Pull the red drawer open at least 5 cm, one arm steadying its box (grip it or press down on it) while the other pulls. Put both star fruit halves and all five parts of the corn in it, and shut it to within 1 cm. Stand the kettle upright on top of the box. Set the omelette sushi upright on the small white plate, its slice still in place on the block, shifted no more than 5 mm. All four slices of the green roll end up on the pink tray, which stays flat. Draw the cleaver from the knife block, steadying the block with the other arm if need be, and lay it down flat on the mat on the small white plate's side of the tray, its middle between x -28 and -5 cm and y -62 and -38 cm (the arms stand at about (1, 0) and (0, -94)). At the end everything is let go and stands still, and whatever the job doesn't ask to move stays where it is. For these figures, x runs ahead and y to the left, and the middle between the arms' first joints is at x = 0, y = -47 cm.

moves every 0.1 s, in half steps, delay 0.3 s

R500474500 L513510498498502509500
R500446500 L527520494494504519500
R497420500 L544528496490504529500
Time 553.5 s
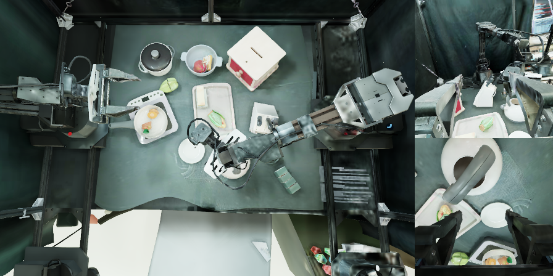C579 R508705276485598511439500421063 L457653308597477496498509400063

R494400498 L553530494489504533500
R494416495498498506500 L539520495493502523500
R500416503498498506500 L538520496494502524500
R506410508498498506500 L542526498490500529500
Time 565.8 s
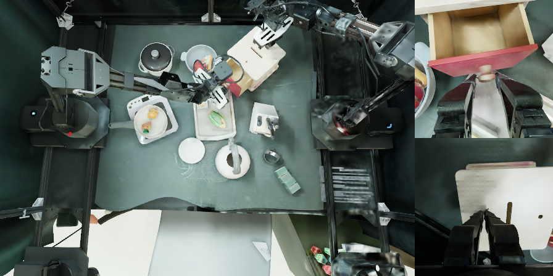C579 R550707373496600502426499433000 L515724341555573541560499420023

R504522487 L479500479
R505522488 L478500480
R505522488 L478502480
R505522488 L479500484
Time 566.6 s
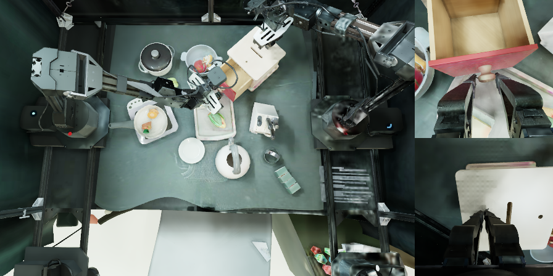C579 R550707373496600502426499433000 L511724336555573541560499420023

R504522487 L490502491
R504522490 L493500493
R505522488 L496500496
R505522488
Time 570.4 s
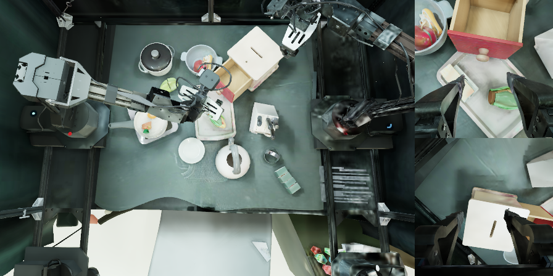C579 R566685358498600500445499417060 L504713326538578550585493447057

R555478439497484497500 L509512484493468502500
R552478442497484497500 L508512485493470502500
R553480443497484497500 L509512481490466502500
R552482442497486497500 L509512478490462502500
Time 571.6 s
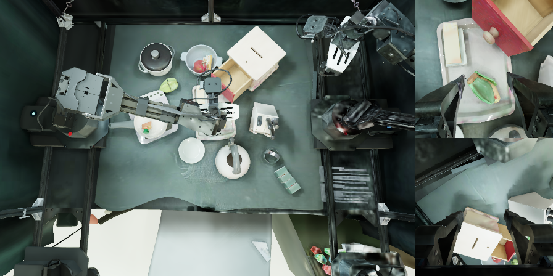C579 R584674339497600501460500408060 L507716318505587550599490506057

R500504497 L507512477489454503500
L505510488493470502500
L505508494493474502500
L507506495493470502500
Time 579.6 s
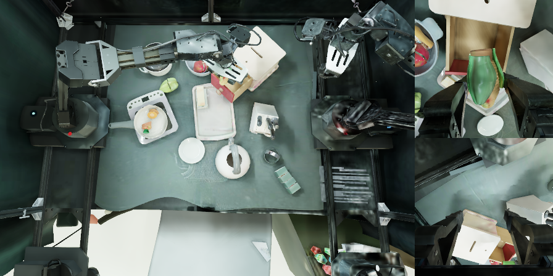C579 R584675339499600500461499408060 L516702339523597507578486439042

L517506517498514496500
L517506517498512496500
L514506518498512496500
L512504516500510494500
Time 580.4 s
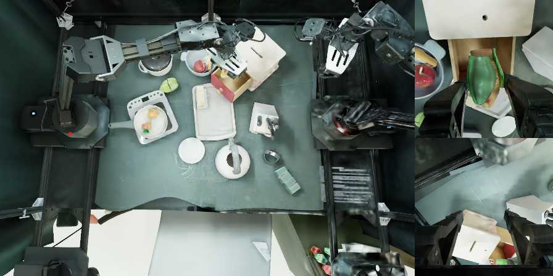C579 R584675339499600500461499408060 L517704345525597501568483428042

L509502502
L509500502
L507500501
hold
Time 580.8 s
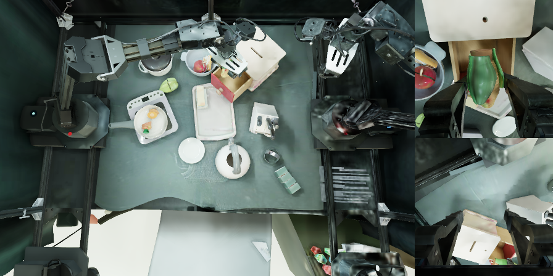C579 R584675339499600500461499408060 L518704345525597500567483428042

hold
hold
hold
hold
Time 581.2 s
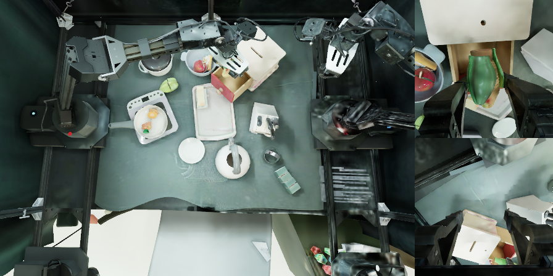C579 R584675339499600500461499408060 L519704345526597501567483428042

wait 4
L503518497
L507538495
L505556491
L504564490
L507560493
L508556494
L508546500
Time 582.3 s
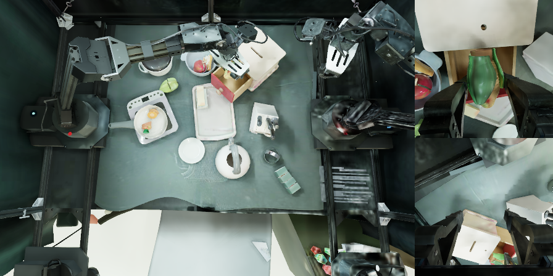C579 R584675339499600500461499408060 L521709346527596501567482428042

L504532498
L504522498
L504518498
L504520498
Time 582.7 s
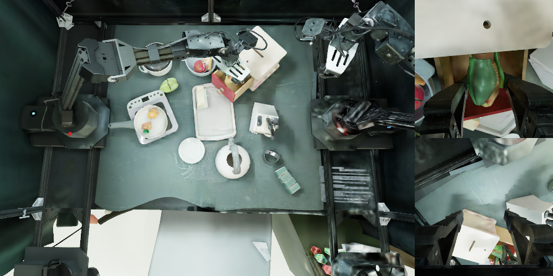C579 R584675339499600500461499408060 L522717345526596500567482428042

L503520500
L503518497
L503516497
L501514499
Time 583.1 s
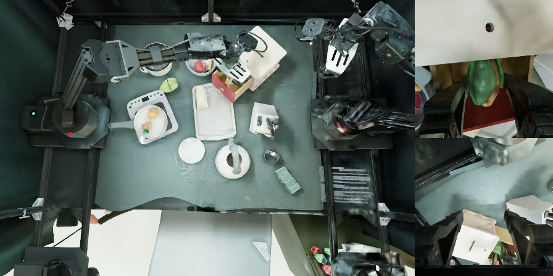C579 R584675339499600500461499408060 L523721346526596500567482428042

L500510497501502501514
L500504497501502499505
L498504496
L496502499
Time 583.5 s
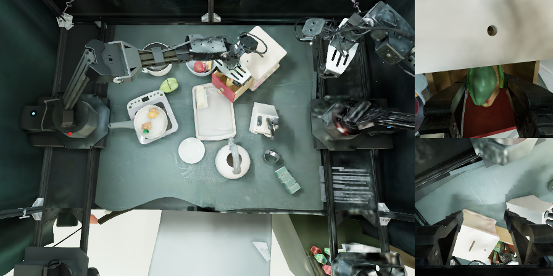C579 R584675339499600500461499408060 L524723346527596500567482428044

L493504496
L494502498
hold
hold
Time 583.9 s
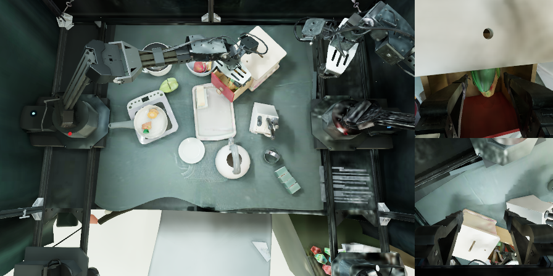C579 R584675339499600500461499408060 L524723346527596501566482427047

L499496499
L500496500
L500494503
L500494500
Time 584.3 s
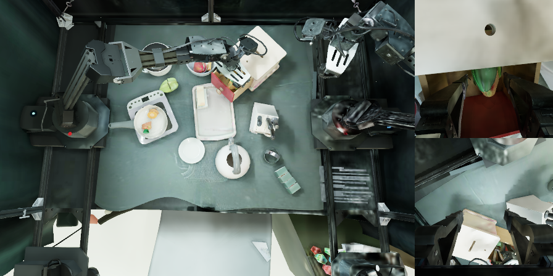C579 R584675339499600500461499408060 L523724345527596500566482427047

L501494501
L500496500
L502494504
L501494501
L501496501
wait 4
L493472496
L484446494
L471414488503504503500
L462396485506508502500
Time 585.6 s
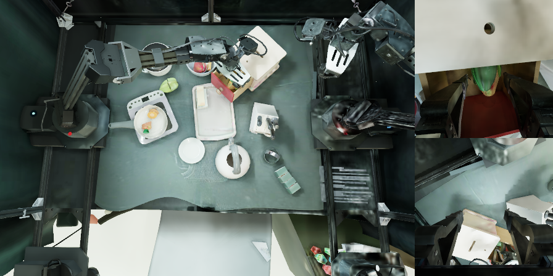C579 R584675339499600500461499408060 L523723345527596501566482427047

L445410486513516504515
L437430484517524505515
L428476484516522506508
L425512484513518506500
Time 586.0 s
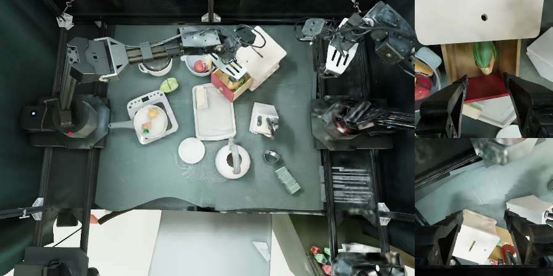C579 R584675339499600500461499408060 L516706345527596503564485424053

L423532487510514504500
L450528490506510502500
L447530493506510502500
L437536492509512505500
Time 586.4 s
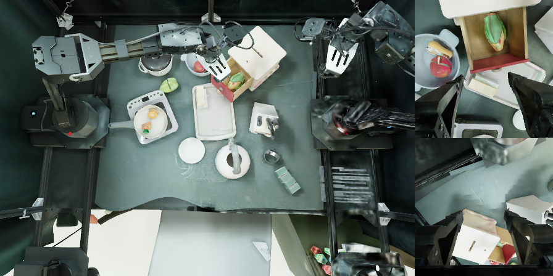C579 R584675339499600500461499408060 L505702344525596509556493418061

L425538494510514504500
L449530494507510504500
L447532496506510505500
L436538497509512505500
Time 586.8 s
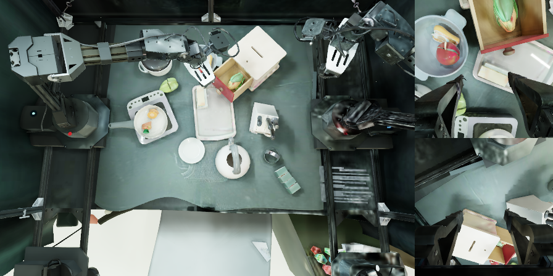C579 R584675339499600500461499408060 L494706343525596512551497414061

L422542497509514505500
L445534499506510505500
L445534502506508505500
L438540498507510507500
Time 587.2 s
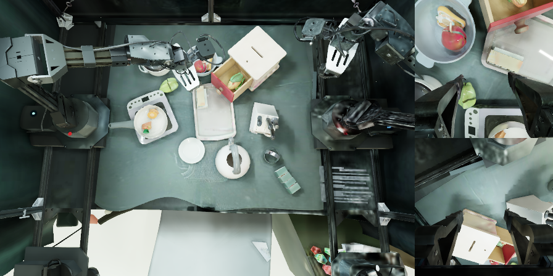C579 R584675339499600500461499408060 L484709342525596515545502411061

L433540500507510507500
L442538499506510505500
L452534500503508505500
L460532499503506505500
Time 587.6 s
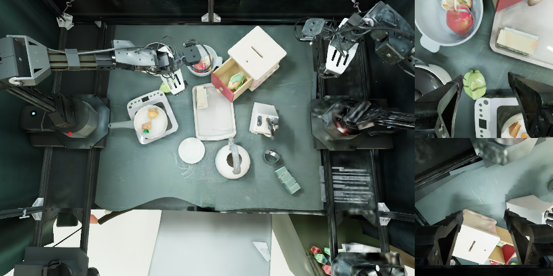C579 R584675339499600500461499408060 L473712342526595518540507409061

L464532498502504507500
L470530497502504507500
L476526500502504507500
L477526498500504506500
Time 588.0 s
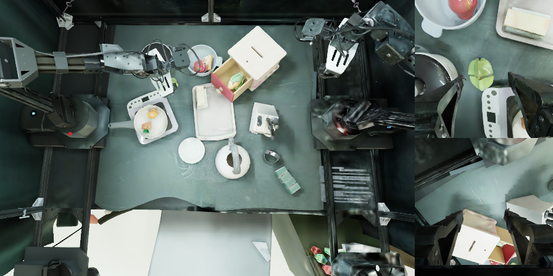C579 R584675339499600500461499408060 L466715342526594520536510407061

L479526497500504506500
L477526498500504506500
L480526498500502506500
L486524498500502506500
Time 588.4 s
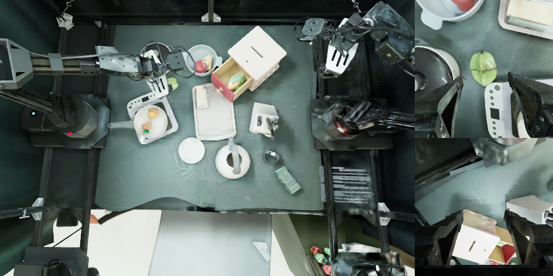C579 R584675339499600500461499408060 L462716342526594521534512407061

L491520498499502507500
L494520498499500507500
L493520496498500506500
L494520498498500506500
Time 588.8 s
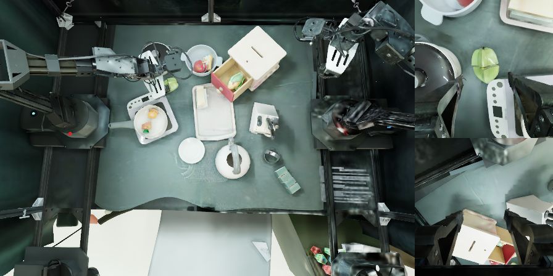C579 R584675339499600500461499408060 L461717342527594522533513406061

L493522496498500506500
L494520498498500506500
L497514497
L499508499
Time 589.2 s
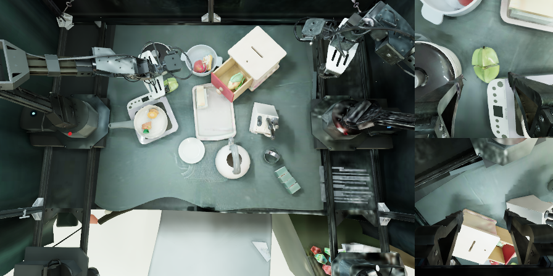C579 R584675339499600500461499408060 L460717342526594522533513406061

L499504499
hold
hold
hold
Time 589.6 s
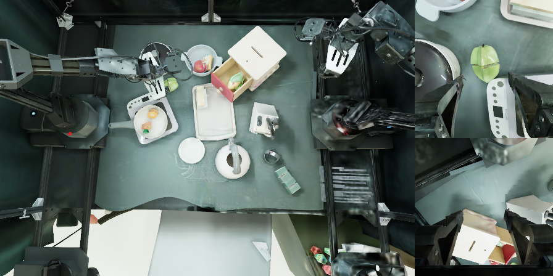C579 R584675339499600500461499408060 L460719342525594522533513406061

L501502501496488507500
L504500504493474517500
L512500505491468519500
L514500505493470517500
L516522506495482509500
L516536506497494503500
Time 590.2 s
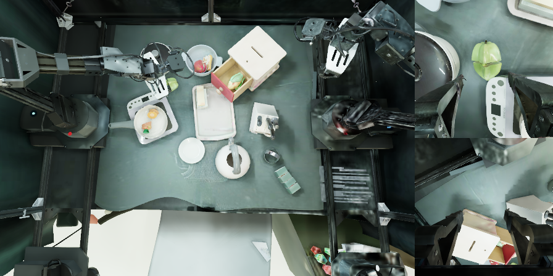C579 R584675339499600500461499408060 L459721343513597520543512411061

L516540506
L513524506
L506520508
L503520505
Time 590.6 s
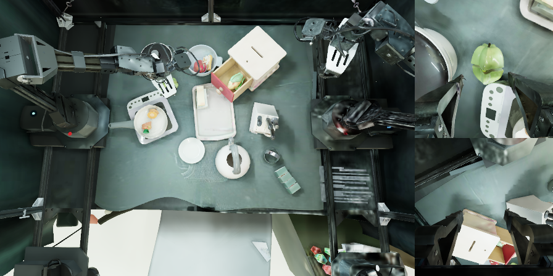C579 R584675339499600500461499408060 L460726343507598518549512414061

L500522506
L500520506
L499518507
L499516507
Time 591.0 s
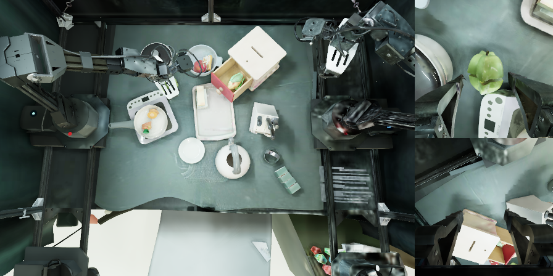C579 R584675339499600500461499408060 L462730344508598518549512414061

L500516506
L500514506
L499508504
L497504503
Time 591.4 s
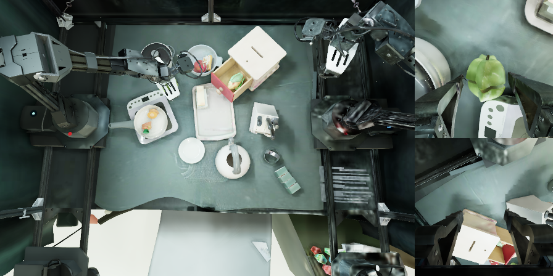C579 R584675339499600500461499408060 L462733344508598518549512413061

L497502503
L497502503
L496502502
L496504502
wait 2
L497502503
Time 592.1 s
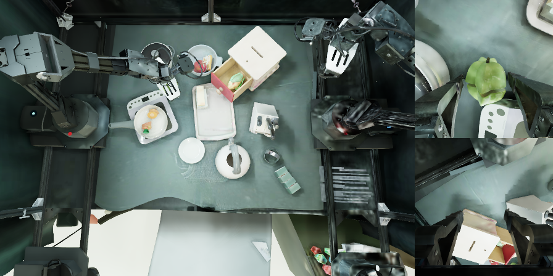C579 R584675339499600500461499408060 L462734344508598518549512414061

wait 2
L499502501500498500495
L499502501500498500495
L496502502501498501493
L496502502501500501493
L496502502501500501493
L494500500500500500493
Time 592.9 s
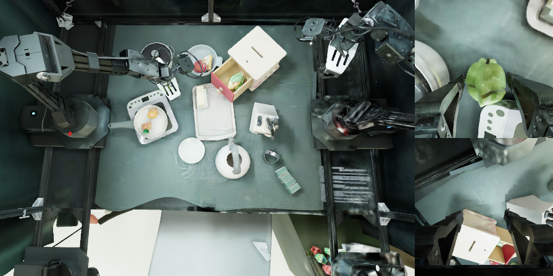C579 R584675339499600500461499408060 L463734345509598518550512414056

L496500502500500500493
L497500500500500500493
L496500499499500501493
L497500500500500500493
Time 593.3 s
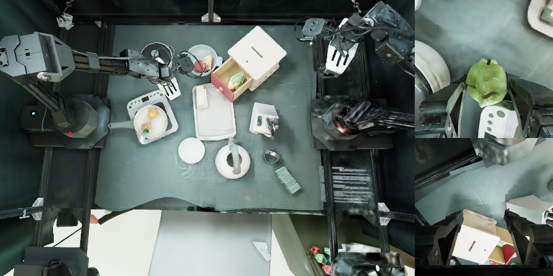C579 R584675339499600500461499408060 L463735345509598519550512414045

L496500499499500501493
L497500500500500503493
L497500500500500500495
L499500501500500500506
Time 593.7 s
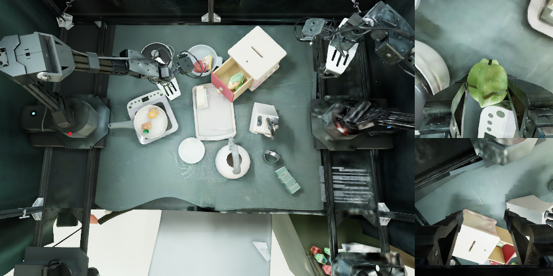C579 R584675339499600500461499408060 L463735345509598519550512414041

L497476500500498500500
L497450500503496500500
L514414502504494496500
L533388500507492493500
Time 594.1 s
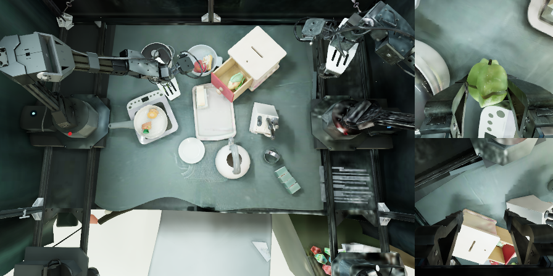C579 R584675339499600500461499408060 L462735345508598518550512414041

L571388502508492488500
L599400500508494488500
L608422499506496490500
L603442498505496491500
